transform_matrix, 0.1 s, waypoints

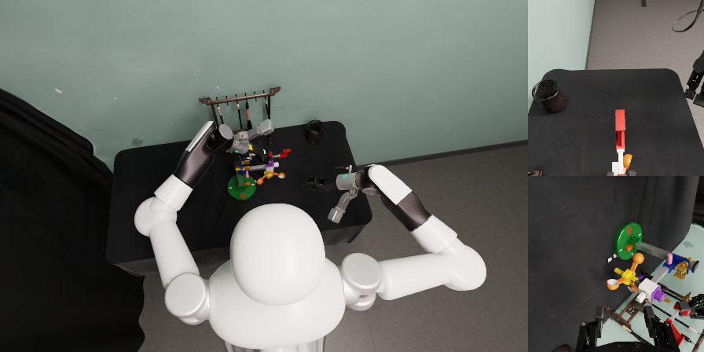R 382 -185 264, 30 66 -69, 14 69 71, 50. L 517 -38 289, 5 -70 -71, -100 -6 -1, 18. Camera -40 21 1267, 43 -2 -90, -10 -99 -2
right matrix: -0.945 0.138 0.297 0.382 0.307 0.689 0.656 -0.185 -0.114 0.711 -0.693 0.264; gripper: 0.050
left matrix: 0.042 -0.998 0.049 0.517 -0.713 -0.065 -0.698 -0.038 0.700 -0.006 -0.714 0.289; gripper: 0.018

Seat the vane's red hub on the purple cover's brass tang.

right matrix: -0.946 0.138 0.293 0.382 0.304 0.689 0.658 -0.185 -0.111 0.712 -0.694 0.264; gripper: 0.051
left matrix: 0.033 -0.998 0.049 0.519 -0.721 -0.058 -0.690 -0.039 0.692 -0.013 -0.722 0.282; gripper: 0.000
